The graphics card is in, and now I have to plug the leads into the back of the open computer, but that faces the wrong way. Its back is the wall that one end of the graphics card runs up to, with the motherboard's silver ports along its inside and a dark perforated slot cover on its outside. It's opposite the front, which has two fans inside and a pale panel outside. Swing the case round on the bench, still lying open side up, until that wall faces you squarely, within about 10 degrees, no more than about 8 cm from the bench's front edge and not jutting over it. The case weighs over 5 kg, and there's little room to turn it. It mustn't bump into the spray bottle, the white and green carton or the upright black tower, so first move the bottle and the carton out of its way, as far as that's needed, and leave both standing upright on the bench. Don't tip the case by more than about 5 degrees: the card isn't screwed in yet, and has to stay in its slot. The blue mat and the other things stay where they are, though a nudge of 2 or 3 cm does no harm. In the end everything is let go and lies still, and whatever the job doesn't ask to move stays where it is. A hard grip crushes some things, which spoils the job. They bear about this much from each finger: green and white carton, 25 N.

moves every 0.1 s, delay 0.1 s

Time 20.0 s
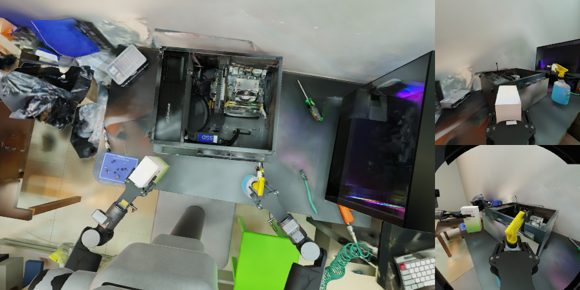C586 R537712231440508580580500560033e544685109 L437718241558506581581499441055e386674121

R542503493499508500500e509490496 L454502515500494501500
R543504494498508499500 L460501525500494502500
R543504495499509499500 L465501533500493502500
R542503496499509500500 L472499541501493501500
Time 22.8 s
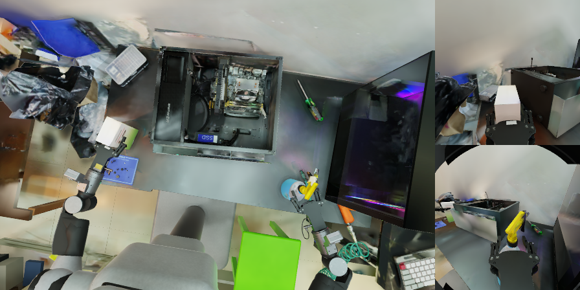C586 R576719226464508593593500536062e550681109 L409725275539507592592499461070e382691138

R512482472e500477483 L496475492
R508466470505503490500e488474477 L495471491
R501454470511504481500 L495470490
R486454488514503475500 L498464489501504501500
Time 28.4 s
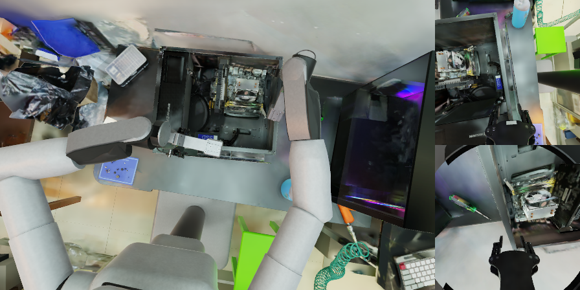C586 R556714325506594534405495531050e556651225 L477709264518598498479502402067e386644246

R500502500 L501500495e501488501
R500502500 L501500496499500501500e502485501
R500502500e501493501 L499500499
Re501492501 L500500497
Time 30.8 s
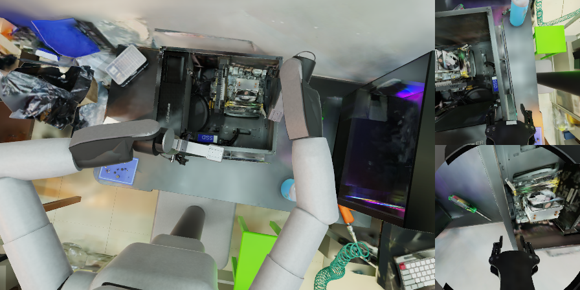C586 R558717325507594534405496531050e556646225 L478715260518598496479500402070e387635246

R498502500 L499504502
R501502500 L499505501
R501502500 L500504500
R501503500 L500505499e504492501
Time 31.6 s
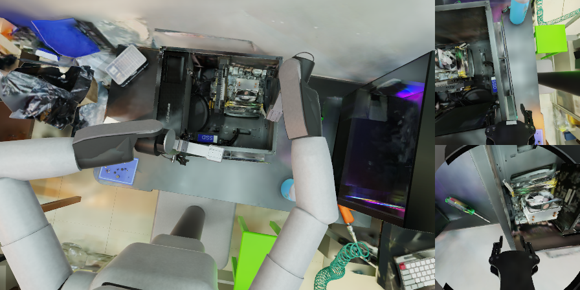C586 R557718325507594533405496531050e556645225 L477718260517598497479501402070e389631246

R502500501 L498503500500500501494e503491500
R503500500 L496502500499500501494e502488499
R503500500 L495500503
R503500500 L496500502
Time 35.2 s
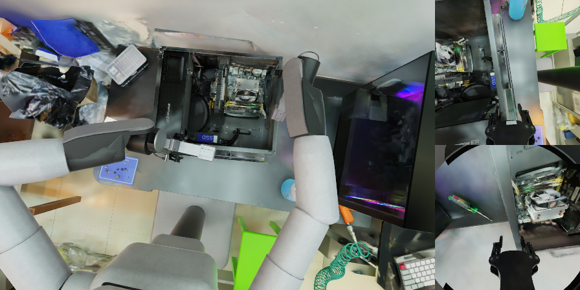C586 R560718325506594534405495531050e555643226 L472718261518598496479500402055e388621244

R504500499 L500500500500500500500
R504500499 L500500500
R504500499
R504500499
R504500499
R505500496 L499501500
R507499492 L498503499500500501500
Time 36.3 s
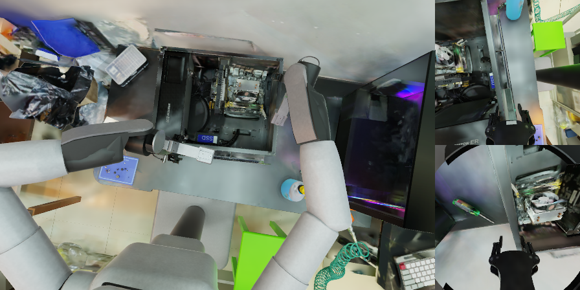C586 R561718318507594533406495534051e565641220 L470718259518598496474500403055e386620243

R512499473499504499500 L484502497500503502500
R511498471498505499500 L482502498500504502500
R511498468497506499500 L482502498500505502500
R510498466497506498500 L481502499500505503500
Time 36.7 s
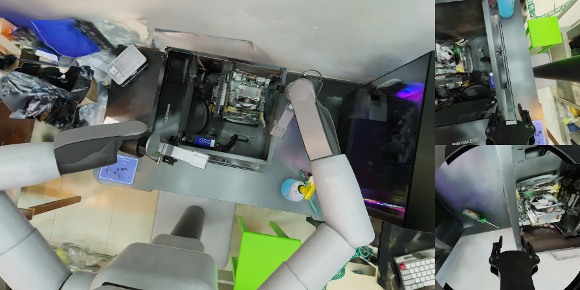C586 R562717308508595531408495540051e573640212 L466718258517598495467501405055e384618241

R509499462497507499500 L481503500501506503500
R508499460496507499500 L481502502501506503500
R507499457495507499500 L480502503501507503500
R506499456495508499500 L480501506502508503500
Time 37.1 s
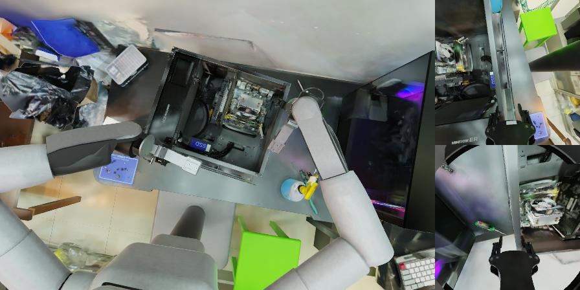C586 R562717293510596525412497548051e581639203 L461718257514599494457501410055e382616239

R505500455495509500500 L481501508502508503500
R503500455495509500500 L482501509502508503500e491504497
R501500455495509500500e512489476 L483500512502508503500e490507497
R500501455495509500500e510488477 L485500512502507502500
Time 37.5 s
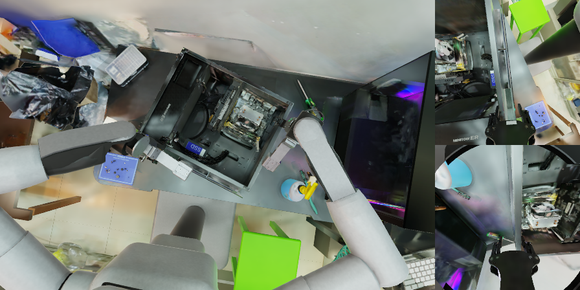C586 R560716276510598518419498559051e586637194 L455718259509599494444501417055e380615238

R500500456495508499500 L487500514502508502500
R497500456494508500500 L487500515503508502500
R494501458494509501500 L487500519504508502500e496504499
R493502459495509501500 L488499520503508502500e496506500
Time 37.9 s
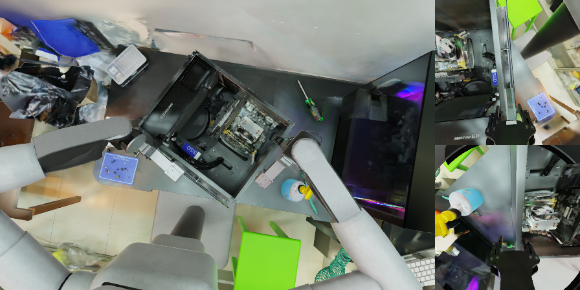C586 R557715260510599510427500569051e590634186 L451718262507600495432501427055e379615237

R492501461495509501500e504489485 L491499523503507502500
R491501463494508501500e502485488 L493499525504507502500
R490500467494508501500 L494499527504508502500
R488500468495508501500 L494500528504508502500
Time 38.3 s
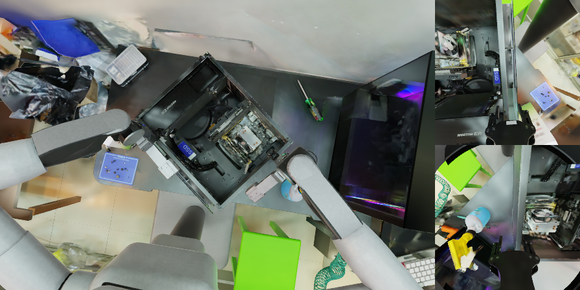C586 R552715247508600504437502577052e591631181 L449717268504600496422501437055e380616238

R486501469495508501500 L496499530504508501500
R483501470494508502500 L497499530504508501500
R481501471494508503500 L498498530505508501500
R480501471495507503500 L500498530505508501500
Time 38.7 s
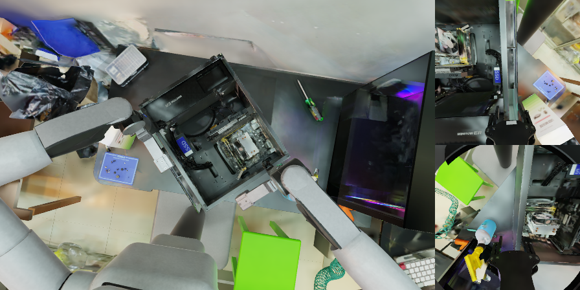C586 R545715237505600498448504585051e591629178 L449718276503600499414502449055e383616240

R478501472495507503500e499493499 L502497530504508501500
R476501473494507503500e498491502 L503497530505508501500
R476501474494507503500 L504496530505508500500
R475501475494507504500 L506496529504508500500
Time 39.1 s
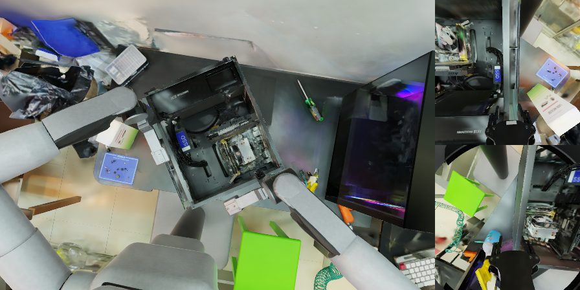C586 R537715229500600493459506591051e591627178 L450718285501600501408502462056e388617243

R473501476494507504500 L507496530505508500500
R472501477495506504500 L508495530505508499500
R470501478495506504500 L509495529505508499500
R469501478494506504500e495493512 L511495529505509499500
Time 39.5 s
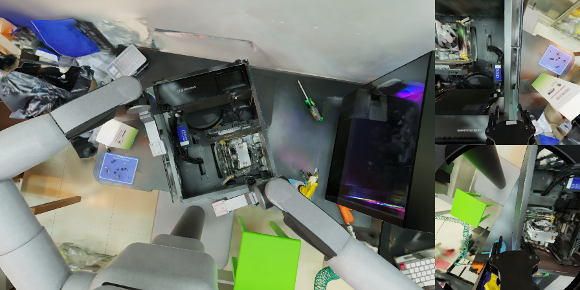C586 R527714224493599490472507596051e590627181 L453718293501600505403502476056e393619245

R469501480494506504500e494492513 L513495529504509499500
R471501482495506504500 L515494528504508498500
R470501483495506505500 L516494528505508498500
R468500483495506505500 L517494527505508498500
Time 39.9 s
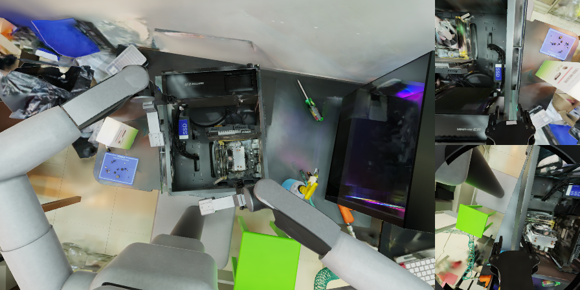C586 R516714221486598489484509598051e589626185 L456717302502600508401503490056e400621248

R469500484495505505500 L518494525504508498500
R470500485495505505500 L518494523503508498500
R474501487495504503500 L516494520503506498500
R476501487496502502500 L515494517503505498500e511510503
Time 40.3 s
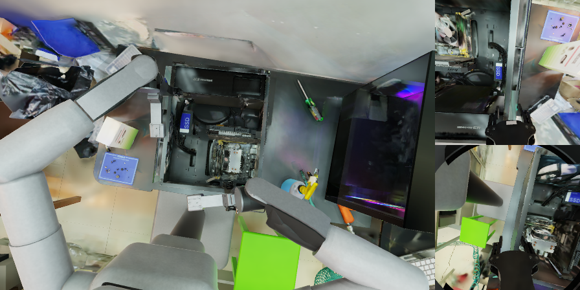C586 R506714221480597489495510599051e587628190 L461717309503599510400503503056e406624249

R481500488496501502500 L512494513502503498500e507508502
R485500488497499502500 L510494510501501497500
R489499488497499501500 L507495507
R493499488497498501500 L506495505
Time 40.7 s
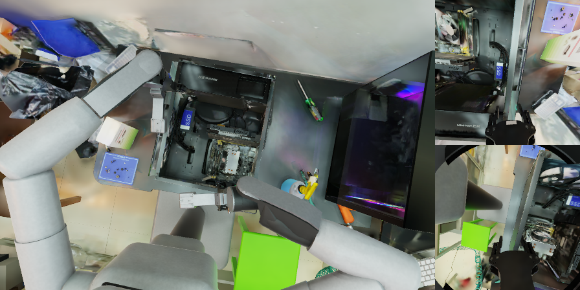C586 R502714221479597489498511599051e585629194 L463717312504599511400503507056e409626250

R494499487497497501500 L505495504
R494499487497497502500 L505495504
R494499487497497502500 L505495504
R494500487497498501500 L505495504
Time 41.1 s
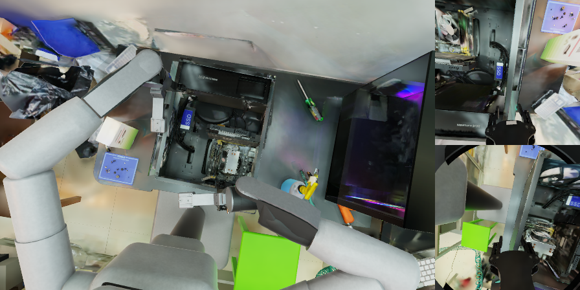C586 R502714221479597489498510599051e585629195 L463717312504599511400503507056e409626250

R495500487496498501500 L505495504
R495499487496497501500 L505495504
R495499487497497501500 L505495504
R495500487497498501500 L505495504
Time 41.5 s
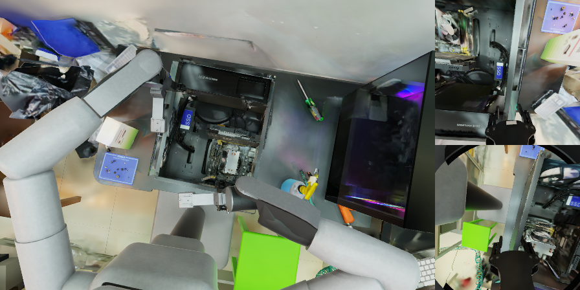C586 R502714221479597489498511599051e585629195 L463717312504599511400503507056e409626250

R495500487497498502500 L505495504
R495500487497498502500 L505495504
R495500487497498501500e498496502 L505495504
R495499487496497501500e498496503 L505495504
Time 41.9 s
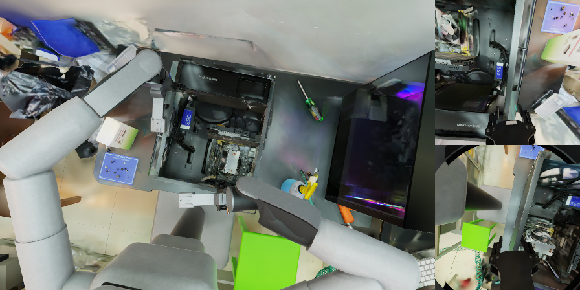C586 R502714221478597490499510599051e585629194 L463717312504599511400503507056e409626250

R495499487496497501500 L505495504
R495500487497498501500 L505495504
R495500487497498501500 L505495504
R495500487497498501500 L505495504
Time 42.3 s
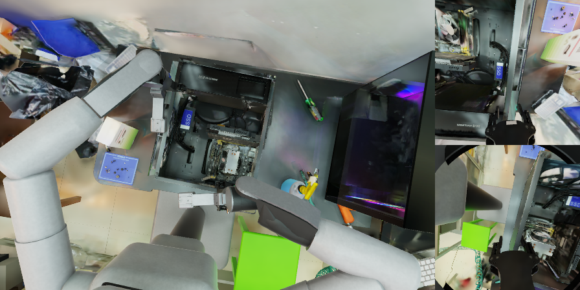C586 R502714221479597489498510599051e585628195 L463717312504599511400503507056e409626250

R495500487496498501500 L505495504
R495500487496498501500 L505495504
R496499489497498501500 L504495503
R496499491497498501500 L503495501501500499500
R498498496498499501500 L501489498500500500509
R499497501500500500500 L499484495500500500509
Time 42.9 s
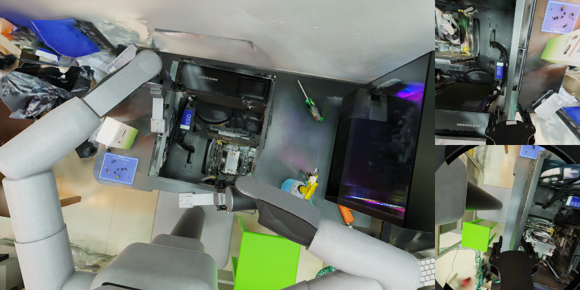C586 R502714221479597489498511599051e585627195 L464715311504599511400503506058e408625250

R500483504 L498472494500500500511
R500469506 L497462495500499500506
R507464519502494499500 L498464478498490500500
R516465532504488498500 L496473459496480502500
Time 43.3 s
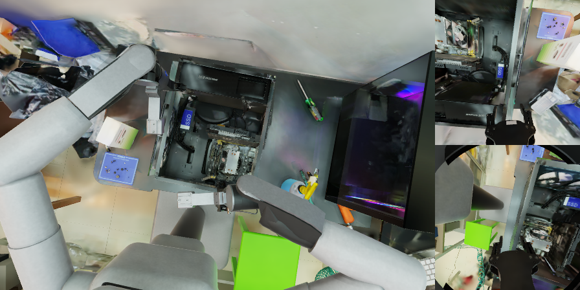C586 R503705223480597487494512599050e584623194 L463703306503600509400504498068e404618247

R528478547505481496500 L494485445495475503494
R535490558506475494500e483476514 L493492439494472502494
R538498560506474494500e481481518 L492498435493471501491e478475482
R539499561506474494500 L493499436493471500494e479478482
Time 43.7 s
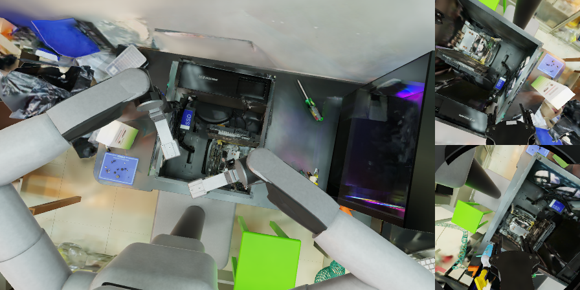C586 R516699245490599490460505592050e579615198 L462700281499600499410499457061e395609242

R538502560506474495500 L491501437494471500491
R536505559507474496500 L492502437494471499494
R536507557506474497500 L493504436494471497492
R536508557506474498500e484504521 L494505436494471496494
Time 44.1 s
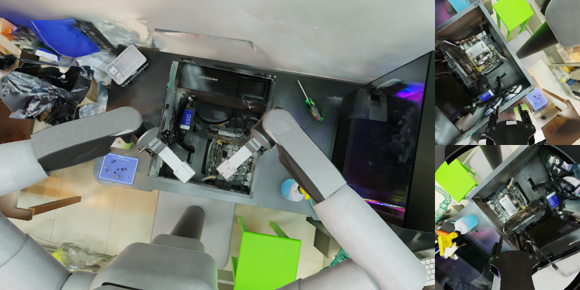C586 R533700270499600498427501568050e574615205 L459701256504600491439495421051e385605235

R531508552506478499500e484503519 L494505442495474497493
R528508545506481499500 L496504449496478497495
R517506530504487500500 L498504465497486497500e476523496
R509505517501493500500 L498503478498492497500e484517497
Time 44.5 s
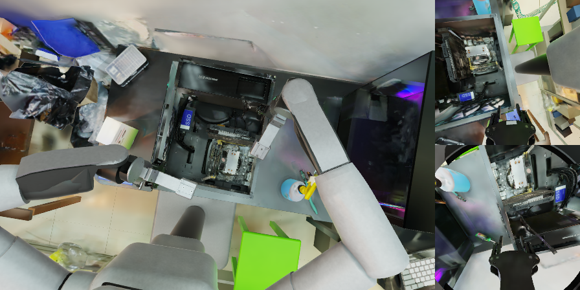C586 R545703288500600506411497545050e569617211 L457703236511599488468492406045e375610232

R501502509501496500500 L500501489499496498500
R497501503e496497502 L500500496
R495500501e496496501
R497499500
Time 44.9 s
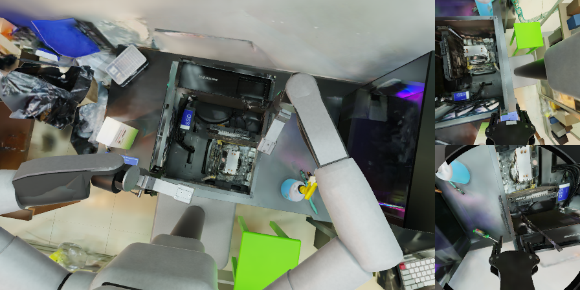C586 R546703290500600507410497542050e568618212 L457703233513598487471492405044e372613231

R496500500
R497500500
R497500500
R497500500
hold
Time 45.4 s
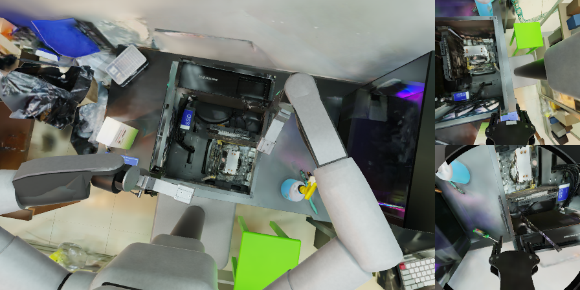C586 R545703290500600507409497542050e568617213 L457703233513598487471492405044e372613231

hold
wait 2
R500504500 L500504500
R500508500 L500508500
R501517499 L500516499
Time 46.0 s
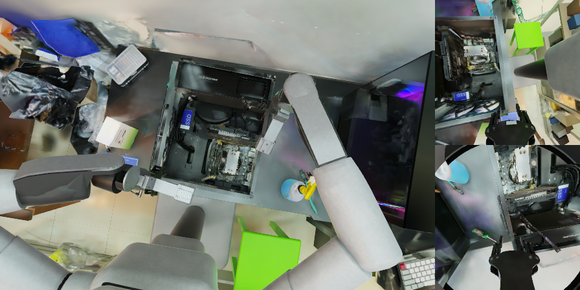C586 R545704290500600507409497542050e568618213 L457705233514598488471492405044e372614232

R501524498 L500523499e507502507
R501526497 L499525498e508503507
R502526497 L498525499
R504522498 L497520500499500501494
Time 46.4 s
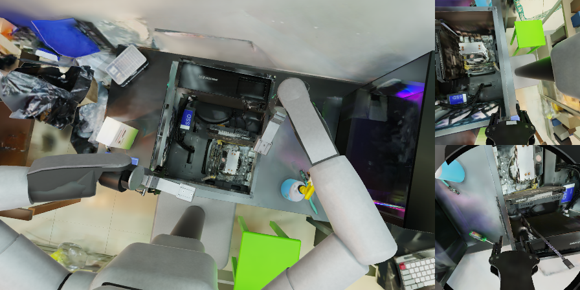C586 R544713290500600508409496541050e568621214 L458714234514598488471493405044e374616234

R506518498 L495516500499500500494
R508510499 L495508502500500500488
R508504499 L495503501499499500491e499496498
R508501500 L496500501499500500490
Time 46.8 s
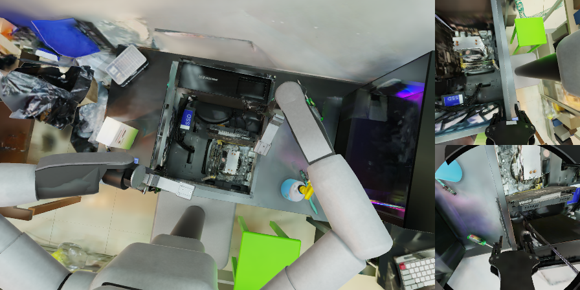C586 R546718290499600507409497541050e568624215 L456718233514598486471491405032e374617235

R508501500e504506498 L496500503501500500494
R507501500e504506498 L498500503501500500495
R503501500 L498500502
R503500500 L498500502
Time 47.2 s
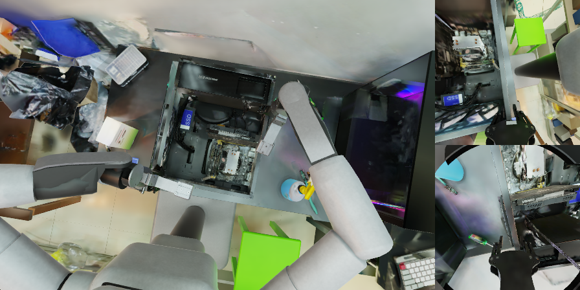C586 R547718290500600507409497542050e569625214 L455718234514598487470492405025e374616234

R503500500 L498500502
R503500500 L498500502
R502500500 L498500502
L498500502
L498500502
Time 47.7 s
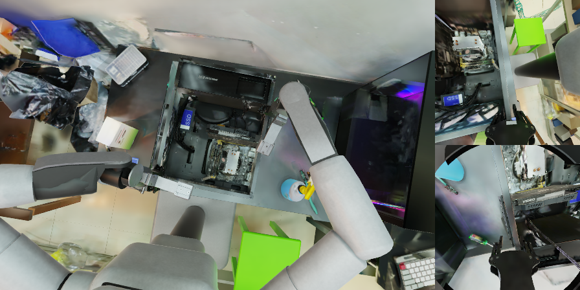C586 R548718290500600507409497542050e570625214 L455718234514598487470491405025e373616234

L498500502
L498500502
R502500498 L497501502
R504500495 L495501503
R504499492499501500500 L493501504500501501500
R505499490499502500500 L491501505501502502500
R508499487499503499500 L489501507501502502500
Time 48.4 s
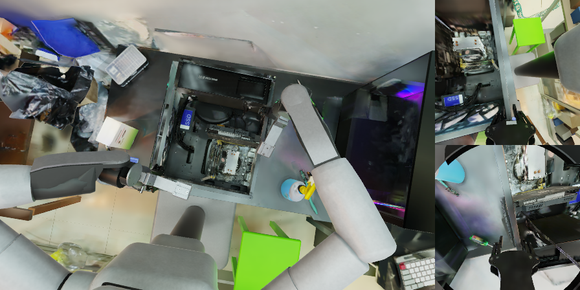C586 R547718287498600507410496543050e571625212 L454717234514598487468492406025e372616233

R511500485499503499500 L488501508501502501500
R512500482498504498500 L487501510501502502500e490505495
R513501480498505497500 L486501511501503502500e491507495
R513501479497505497500 L487501512501503502500
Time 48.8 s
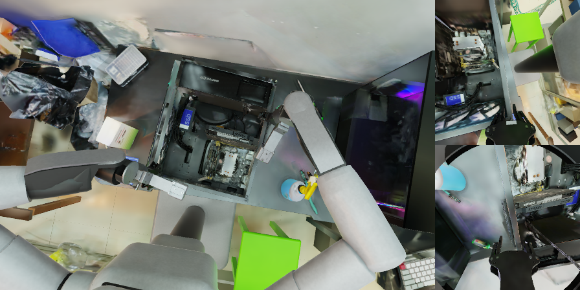C586 R547716281497600506412495548051e575623208 L450717237512598487461493408024e370615231

R512502477497505497500 L486502513501504502500
R511502475497506497500 L484502515502505502500
R510502472496507497500 L483502517502505502500e491507495
R509502470496507497500 L484501519502506502500e490510496
